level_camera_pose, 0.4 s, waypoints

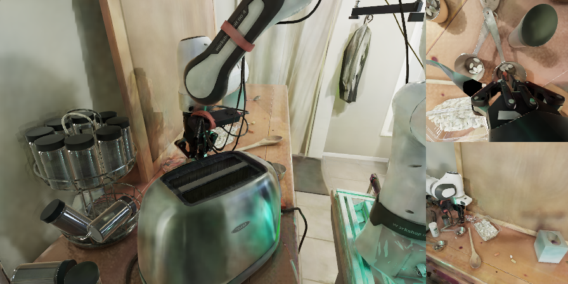R -50 377 650, 0 100 0, -83 0 -56, 18. Camera 405, -1 43 90, 100 2 0
R488594412500600500417500444018

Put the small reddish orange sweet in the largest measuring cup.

R491583417501600500418500443019
